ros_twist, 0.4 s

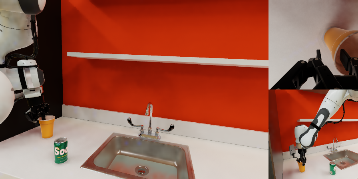R 513 352 106, 16 -2 -99, 99 1 16, 41. Camera -91 -347 437, 95 26 -15, 27 -96 5

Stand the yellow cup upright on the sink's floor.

twist: {linear: {x: 0.001, y: 0.000, z: 0.002}, angular: {x: 0.00, y: 0.01, z: 0.00}}
gripper: {position: 0.000}
